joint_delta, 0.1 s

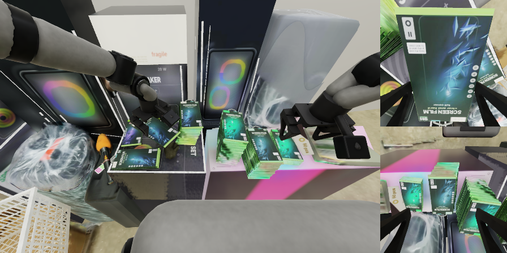R joints -39 114 -22 -147 -22 -55 -52, 320 -235 220, 10 0 -99, -1 100 0, 89. L joints -106 44 -113 -93 14 -5 -54, 439 192 136, 1 2 -100, -82 57 1, 85. Torso joints 529. Base. Camera 65 60 520, 70 0 -72, 0 -100 0

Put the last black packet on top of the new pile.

L495535469459556607530490 B500500500
